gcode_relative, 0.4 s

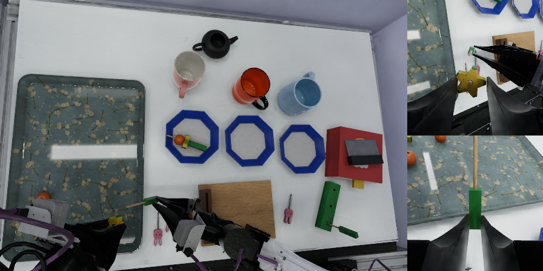R 235 175 77, 37 92 -11, 90 -33 27, 13. L 211 267 186, 67 -48 -56, -11 -82 57, 35. Camera 300 200 708, 15 -21 -97, -2 -98 21

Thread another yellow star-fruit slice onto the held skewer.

T1 G91 G1 X0.0 Y0.0 Z0.0 A0.0 B0.0 C0.0 S0.0
T2 G91 G1 X14.0 Y-1.0 Z1.0 A0.1 B-0.1 C-0.2 S21.6
